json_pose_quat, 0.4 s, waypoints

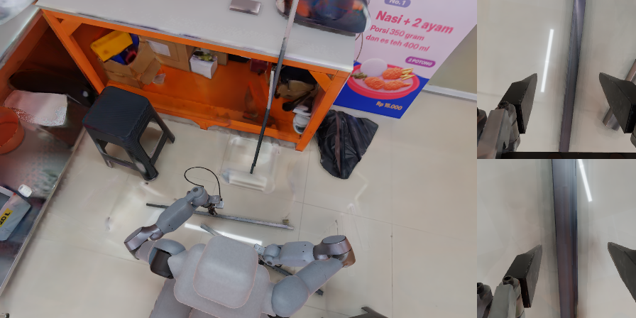R 191 -167 60, 1 7 -100, 99 -15 0, 60. L 355 175 133, 9 -29 -95, -96 -29 -1, 57. Camera 5 -3 1787, 39 9 -91, 33 -94 5
{"right": {"position": [0.191, -0.167, 0.060], "rotation": [0.024, -0.759, -0.650, -0.026], "gripper": 0.060}, "left": {"position": [0.355, 0.175, 0.133], "rotation": [0.087, 0.792, -0.591, 0.124], "gripper": 0.057}}

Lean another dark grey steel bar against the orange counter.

{"right": {"rotation": [0.023, -0.759, -0.650, -0.027]}, "left": {"position": [0.342, 0.167, 0.058], "rotation": [0.070, 0.763, -0.638, 0.078], "gripper": 0.060}}
